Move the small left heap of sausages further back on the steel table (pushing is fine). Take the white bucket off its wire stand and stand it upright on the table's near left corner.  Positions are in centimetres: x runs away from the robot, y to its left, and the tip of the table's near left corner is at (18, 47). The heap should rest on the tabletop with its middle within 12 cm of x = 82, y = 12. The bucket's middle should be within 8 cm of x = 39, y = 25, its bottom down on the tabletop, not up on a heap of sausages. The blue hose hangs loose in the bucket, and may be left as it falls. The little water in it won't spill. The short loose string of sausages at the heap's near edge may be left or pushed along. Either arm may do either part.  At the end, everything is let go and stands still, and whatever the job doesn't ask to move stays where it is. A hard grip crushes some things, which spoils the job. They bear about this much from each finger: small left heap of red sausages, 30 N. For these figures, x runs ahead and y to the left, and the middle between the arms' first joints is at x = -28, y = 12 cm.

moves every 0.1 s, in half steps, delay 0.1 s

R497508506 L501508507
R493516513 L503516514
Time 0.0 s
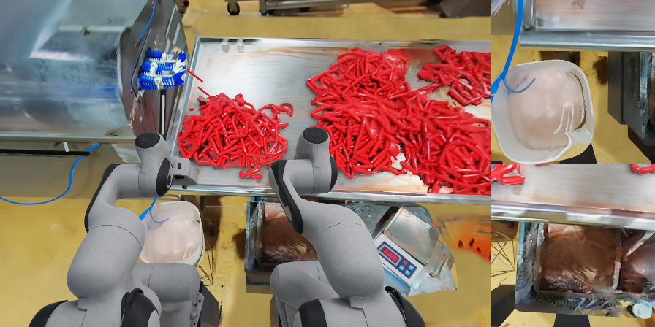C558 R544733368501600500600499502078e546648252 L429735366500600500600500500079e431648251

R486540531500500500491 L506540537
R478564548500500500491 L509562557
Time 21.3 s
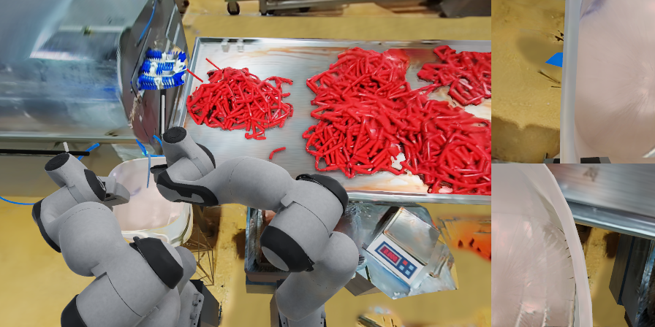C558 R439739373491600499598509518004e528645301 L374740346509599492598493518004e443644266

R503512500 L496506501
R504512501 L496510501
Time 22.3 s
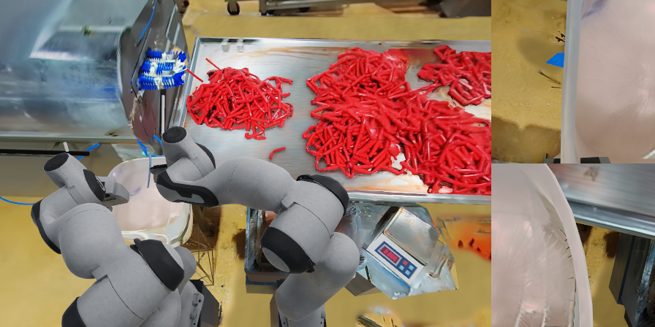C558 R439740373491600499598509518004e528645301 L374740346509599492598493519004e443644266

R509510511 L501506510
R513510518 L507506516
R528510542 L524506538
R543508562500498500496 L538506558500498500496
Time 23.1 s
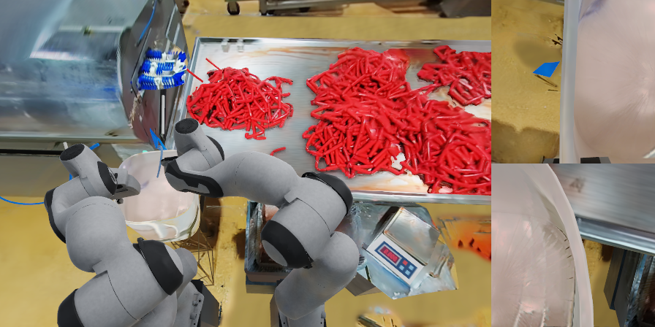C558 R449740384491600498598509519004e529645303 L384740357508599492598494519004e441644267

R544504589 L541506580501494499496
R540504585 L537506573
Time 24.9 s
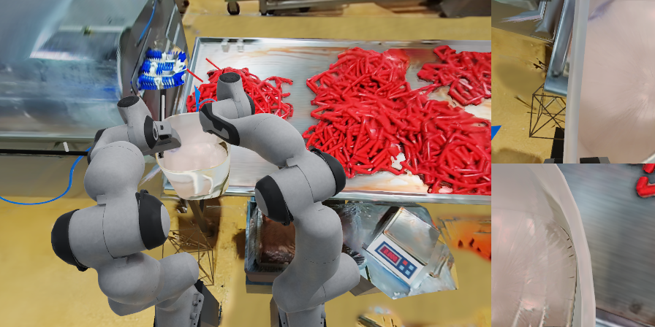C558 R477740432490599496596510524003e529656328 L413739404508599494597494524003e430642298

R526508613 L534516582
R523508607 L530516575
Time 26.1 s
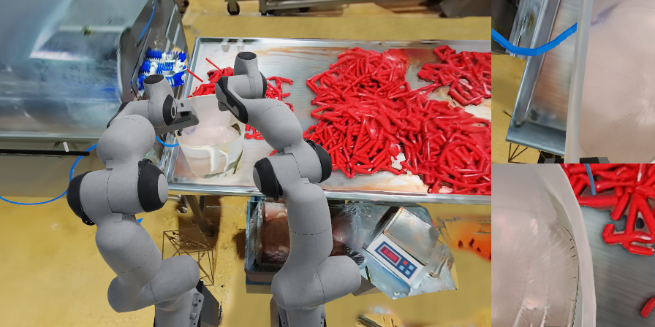C558 R489747461490599494596512527003e528677350 L425745432508600494596494528003e424651322

R497546537508500494497 L506558503
R497538534510500496497 L506550500
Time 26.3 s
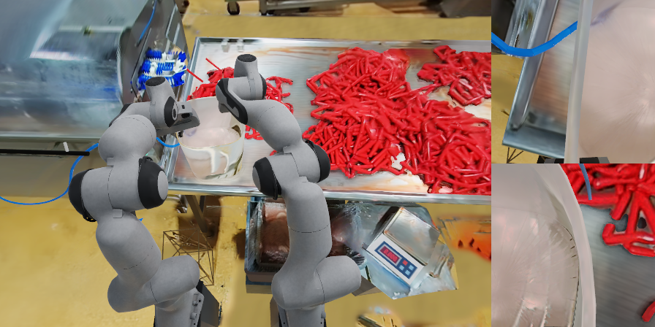C558 R489750461490599493596512527003e528679351 L425748432508599494596494528003e424652324

R496532533510500496497 L506544497
R496532530510500496497 L506542494
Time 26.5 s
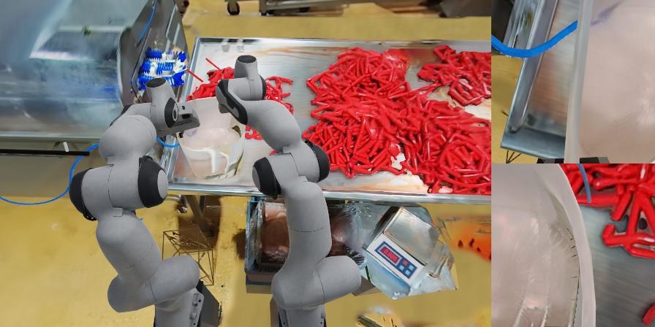C558 R489750462490599493596512527003e528679351 L425749433508600494596494528003e423652324

R497530528510500496497 L506540494
R497528528510500496526 L506536494497500497526
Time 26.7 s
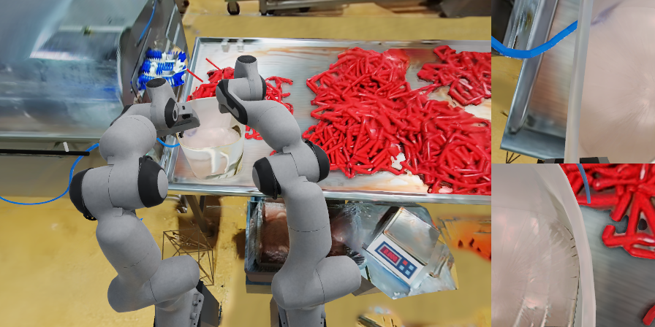C558 R489750462490599493596512527003e528679351 L425749433508600494596494528003e423653324

R497524528510500496526 L506534494497500497526
R496520524508500494535 L507528493496500496535
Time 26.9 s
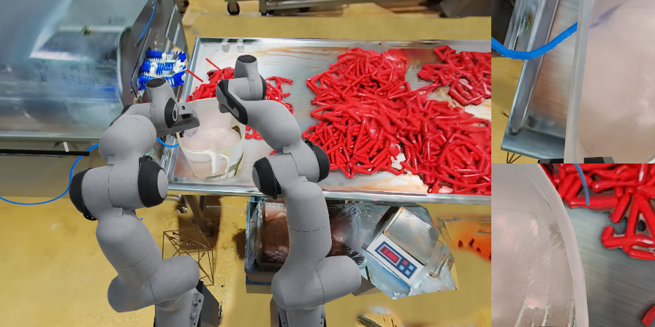C558 R490748463489599495596512526029e529678351 L423748434507600495596495528028e423652324

R500500500500500500514 L500500500500500500515
R500500500500500500507 L500500500500500500508
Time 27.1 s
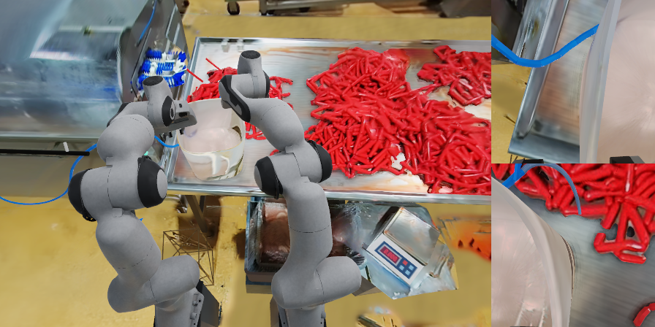C558 R493745465489599497596511525040e530678351 L421746435506600497596495529039e423652324

R490514493 L507512496
R482528490 L520532489494500494500
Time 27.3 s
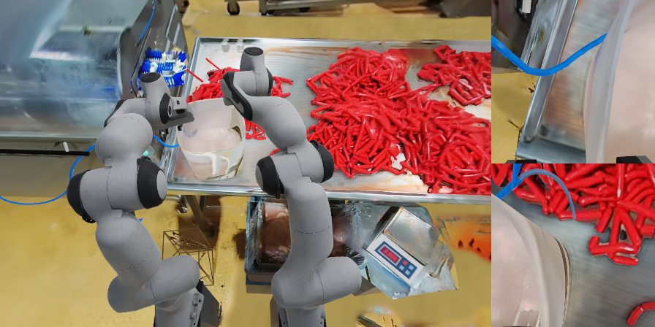C558 R496740466489599499596511524043e531676350 L418740436504600500596497529042e423651322

R470544487494496500500 L530550484491502494500
R463556486493496499500 L534560483490502493500
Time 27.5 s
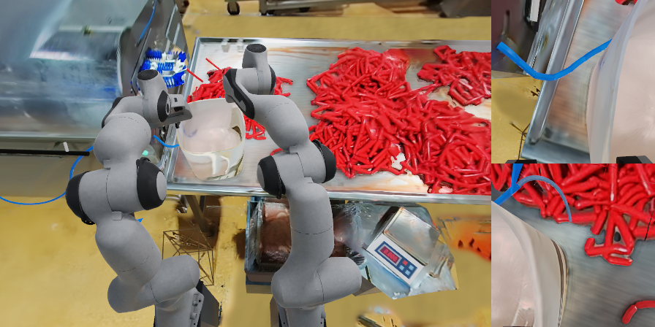C558 R497738466488599500596511524043e531675350 L418739436503600501596497529042e423651322

R462560487493496499500 L534560483490502493500
R462560487493496499500 L534560483490502493500
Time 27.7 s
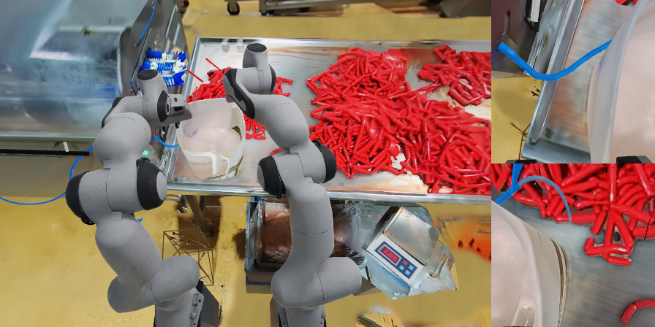C558 R497738466488599499596511524043e531676350 L418740436503600500596497529042e423651322

R465556490496496499500 L532556487491502492500
R475542494 L527544493494502494500
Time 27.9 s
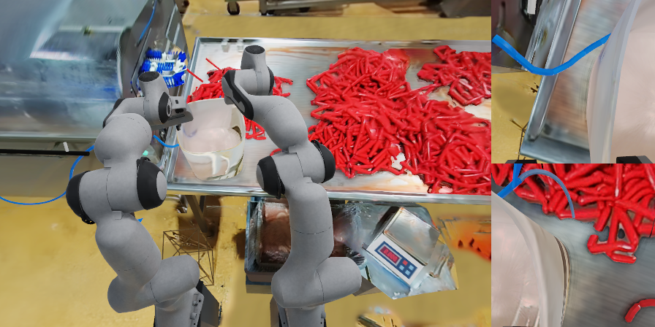C558 R494742464489599497596512526043e530677350 L420744434504600497596497528042e423652323

R486524500 L518524499
R497504506 L508506503
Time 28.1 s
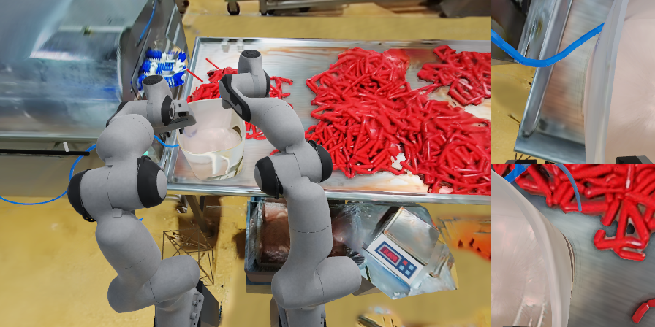C558 R492746463489599495596512527043e529678351 L421747434505600495596497527042e423652324

R504494507 L503496506
R506492506 L500492503
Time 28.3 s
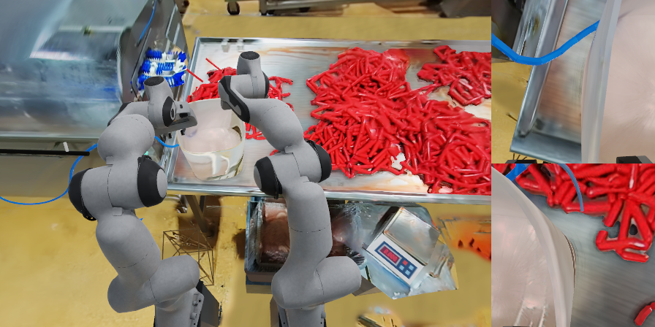C558 R492746464489599496596512527043e529678351 L422748434506600495596496528042e423653325

R506492503 L499492501
R504494499 L499494499
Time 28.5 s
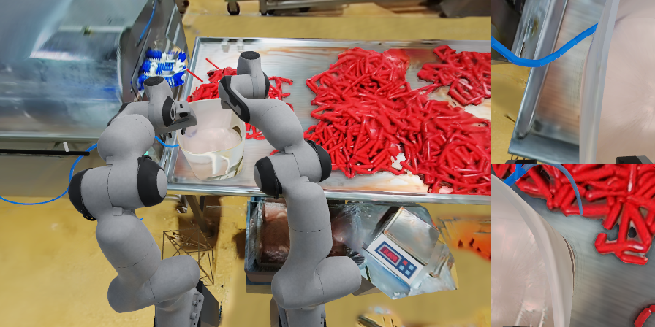C558 R492746465489599497596511527043e529678351 L422747435506600496596495528042e423653325

R503494497 L497494497
R500496497 L497494497
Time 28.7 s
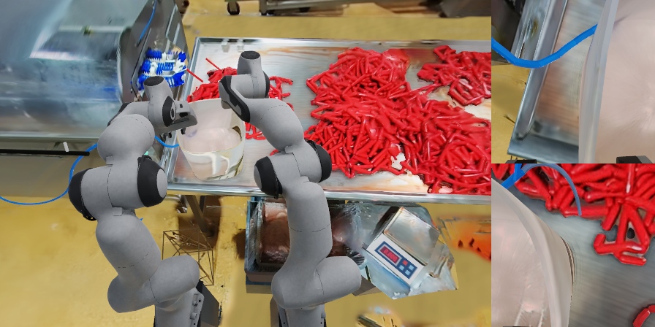C558 R492746465489599497596511526043e529678351 L422747435506600496596495528042e423653324

L497496497
L497498497
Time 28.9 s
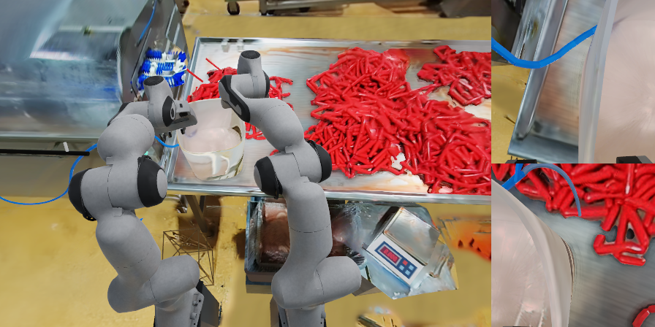C558 R492745465489599498596511526043e529678351 L422747435506600497596495528042e423652324

R501502496 L499500496
R501502496 L499502496
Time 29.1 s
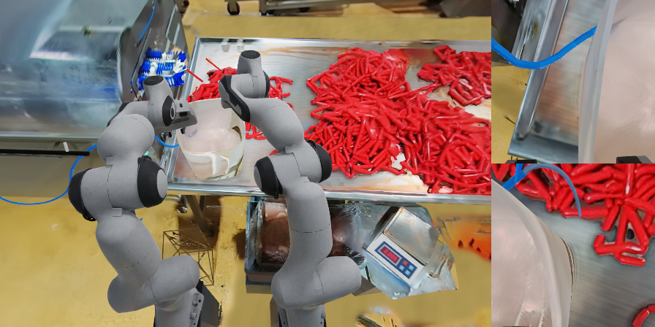C558 R492745465489599497596511526043e529678351 L422746435506600497596495528042e423652324

L499502496
hold
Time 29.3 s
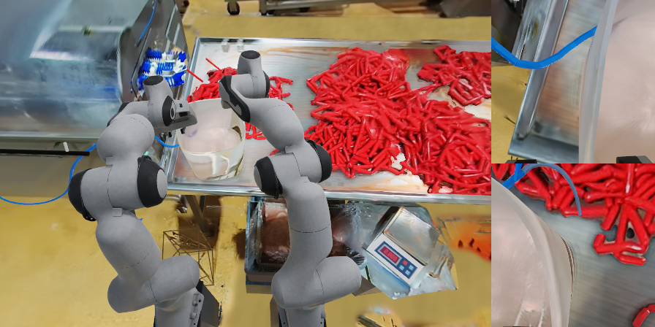C558 R492746464489599497596511526043e529678351 L422747435506600497596495528042e423652324

hold
hold
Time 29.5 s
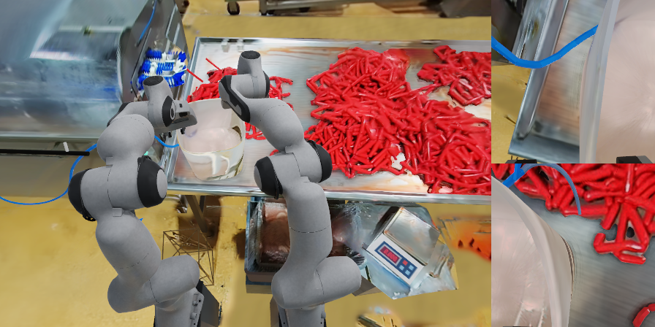C558 R492745464489599497596511526043e529678351 L422747434506600496596495528042e423652324

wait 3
R499488501 L501486501500500500505
R499476501 L503474500500500500505
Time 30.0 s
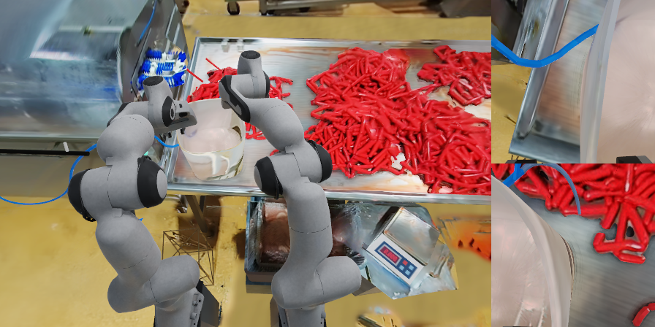C558 R492745464489599497596511526043e529677351 L422747434506600497596495528043e423652324

R497450500 L506446497
R499426499 L507422493
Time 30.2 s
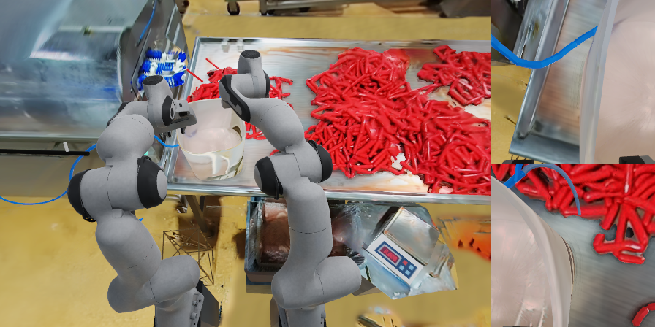C558 R492743464489599498596511526043e529677350 L422744434506600497596495528045e423651323

R504412487 L510408479
R511408480 L513404465
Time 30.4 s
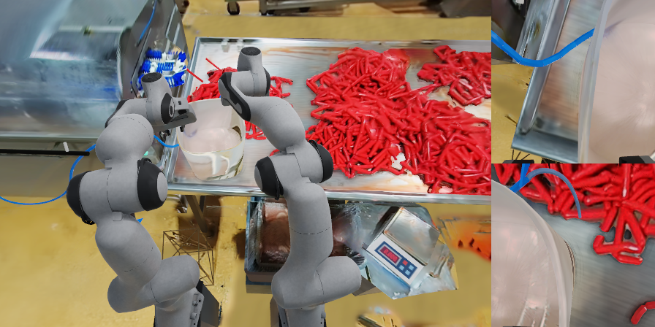C558 R492737464489599499596511526043e530675349 L422738433506600497596495529045e424650320

R520412469 L515408448
R527418462 L517416432
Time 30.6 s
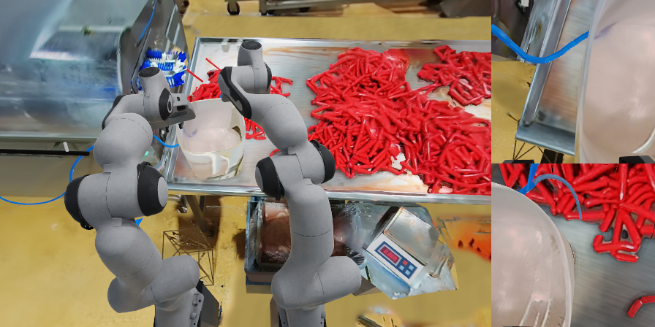C558 R493730463489599499596511526043e530672347 L423731430506600497595495529045e426648315

R527438462 L515436433
R524454462494500500500 L512452439
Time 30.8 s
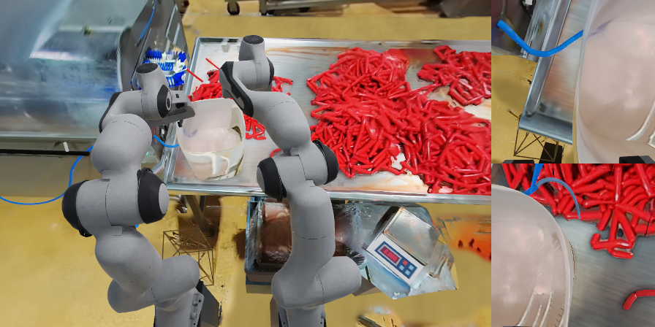C558 R495724461489599500596511525043e531669345 L424725426506600497595495530045e428646310

R515476470494498500500 L507474459
R507492479494498500500 L504490476
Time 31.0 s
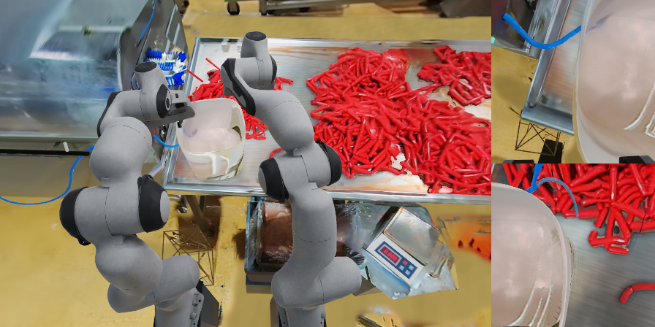C558 R497722459489599500596511525043e532667343 L425722423506600498595495530045e429645307

R503502486494498500500 L500500489
R501504490494498500500 L500504494
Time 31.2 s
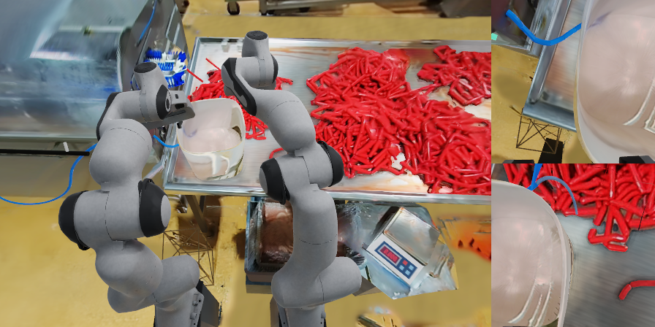C558 R497721458489599499596511525043e533666342 L425721421505600498595496530045e429644305

R500504492494498500500
R501500493
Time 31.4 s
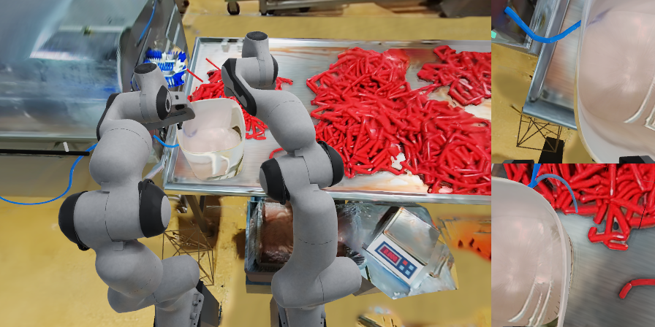C558 R497721458489599499596511525043e533666342 L425722420506600497596496529045e430644304

R500498494 L499498504
L499498504
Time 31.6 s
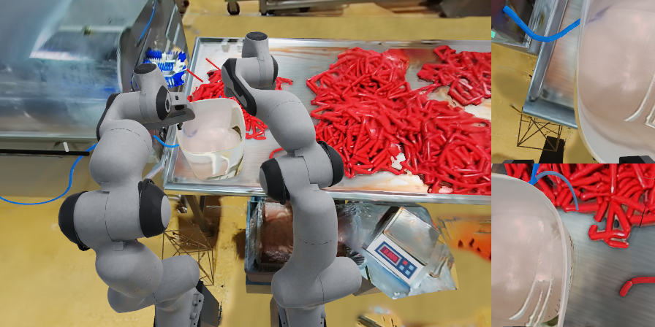C558 R497722457489599498596511525043e533666342 L425722420506600497596495528045e429644304

L500498506
R500496503 L501498504
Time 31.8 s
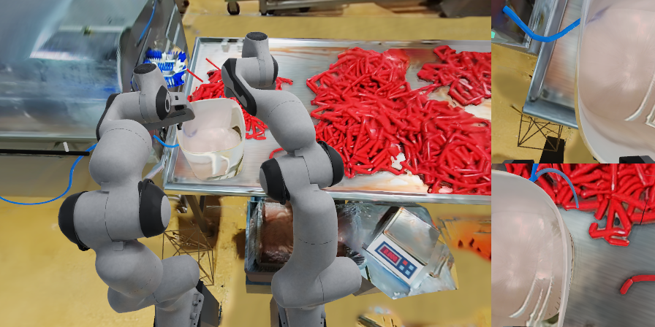C558 R497722457489599497596512525043e533666342 L425722420506600497596495528045e429644304

R500498503 L501498504
R499498504 L501498504
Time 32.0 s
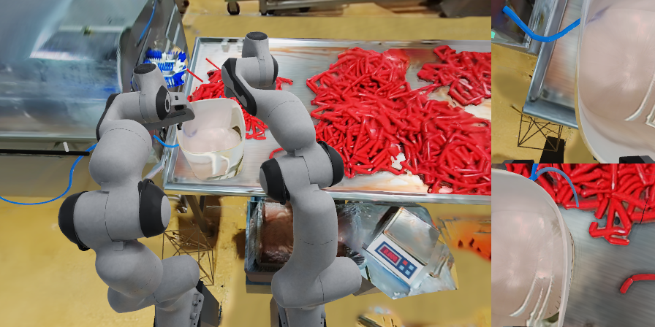C558 R497721456489599497596512525043e533666342 L425722420506600497596495528045e429644304

R499498504 L501498504
R499500504 L501498504
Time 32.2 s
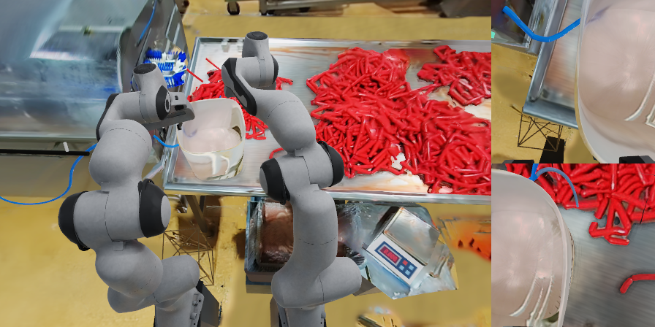C558 R497721457489599497596512525043e533666342 L425721420506600497596495528045e429644304

R499500504 L501498504
R499502504
